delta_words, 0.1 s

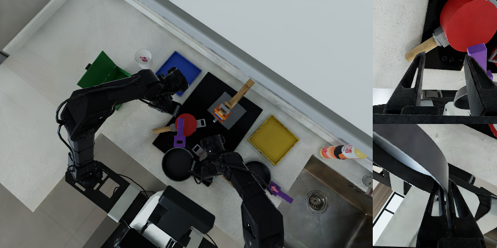R 20 792 -58, -52 83 -20, 81 40 -44, 4. L -63 748 175, 16 98 -7, 90 -17 -40, 40. Camera 900, 0 99 17, 100 0 0

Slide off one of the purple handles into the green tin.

R right 0 close 4 L right 15 up 7 near 26 tipnear 2 ccw 7 tipleft 1 open 5
